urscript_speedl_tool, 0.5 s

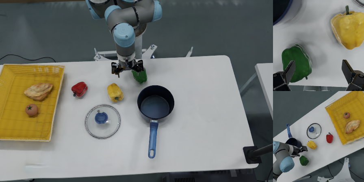R -49 908 532, 0 100 0, -100 0 -9, 88. Camera 1011, -1 90 44, 100 1 0

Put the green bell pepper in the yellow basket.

speedl(in_tool([-0.021, -0.035, 0.006, 0.00, 0.00, -0.15]), a=5)
rq_move(0)
